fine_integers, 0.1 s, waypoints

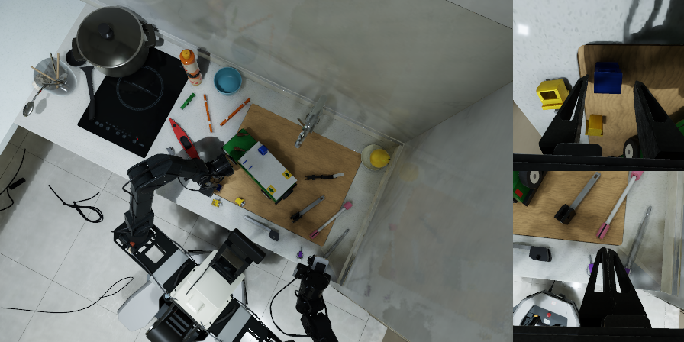R 296 -201 200, 67 24 -70, 34 -94 0, 0. L 270 233 35, 3 -11 -99, 97 23 1, 40. Camera 237 8 1458, 12 10 -99, 65 -76 1
29643,-20077,20047,-27406,-4730,-11416,0,26998,23279,3499,18859,23890,-1018,3965

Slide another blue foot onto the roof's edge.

29694,-20111,20081,-27431,-4672,-11539,0,26914,23254,2897,19139,23771,-1053,4056
